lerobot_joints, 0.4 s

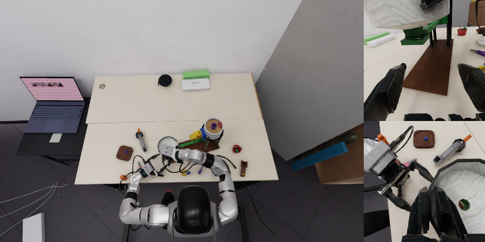R joints -87 -14 45 8 68 65 3, 283 144 158, 20 76 -62, 97 -25 1, 9. L joints -4 57 -25 14 -52 -38 -47, 275 158 85, 59 -81 -1, -80 -58 -15, 70. Camera 20 39 1116, 44 0 -90, -2 -100 -1
{"right_j1.pos": -87.1, "right_j2.pos": -13.7, "right_j3.pos": 45.0, "right_j4.pos": 7.8, "right_j5.pos": 68.2, "right_j6.pos": 65.0, "right_j7.pos": 3.2, "right_grip.pos": 11, "left_j1.pos": -4.4, "left_j2.pos": 57.2, "left_j3.pos": -24.7, "left_j4.pos": 13.8, "left_j5.pos": -52.0, "left_j6.pos": -37.9, "left_j7.pos": -46.7, "left_grip.pos": 85}

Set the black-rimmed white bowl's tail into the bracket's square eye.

{"right_j1.pos": -86.1, "right_j2.pos": -13.7, "right_j3.pos": 45.5, "right_j4.pos": 7.5, "right_j5.pos": 67.8, "right_j6.pos": 64.6, "right_j7.pos": 3.3, "right_grip.pos": 0, "left_j1.pos": -4.4, "left_j2.pos": 57.2, "left_j3.pos": -24.7, "left_j4.pos": 13.8, "left_j5.pos": -52.0, "left_j6.pos": -37.9, "left_j7.pos": -46.7, "left_grip.pos": 86}
